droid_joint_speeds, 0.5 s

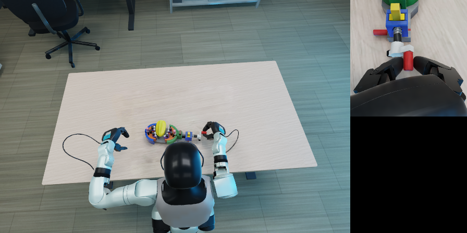R joints -28 -10 -8 11 -49 22 21, 336 -139 59, 9 65 -76, 99 -16 -1, 13, tips -10 72 124, -9 93 122, -47 42 55. L joints 3 77 16 -12 -8 16 -22, 261 272 174, -3 -49 -87, 100 -7 0, 48, tips 13 51 127, 14 109 132, 46 40 54. Camera -112 27 1105, 47 -1 -88, -5 -100 -2

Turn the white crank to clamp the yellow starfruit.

[0.10, 0.02, 0.02, -0.23, -0.05, 0.09, 0.10, 1.00, 0.000, 0.000, 0.000, 0.000, 0.000, 0.000, 0.000, 0.000, 0.000, 0.00, 0.00, 0.00, 0.00, 0.00, 0.00, 0.00, 0.44, 0.000, 0.000, 0.000, 0.000, 0.000, 0.000, 0.000, 0.000, 0.000]
